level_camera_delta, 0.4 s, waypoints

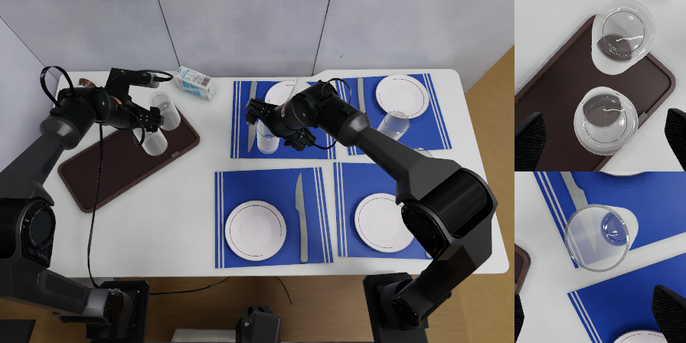R 31 695 369, -32 91 25, 84 40 -36, 93. L -279 710 406, 7 92 39, 99 -1 -17, 86. Camera 863, 0 93 36, 100 0 0

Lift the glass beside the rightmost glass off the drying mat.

R512449461477518560501 L502495501502500500498
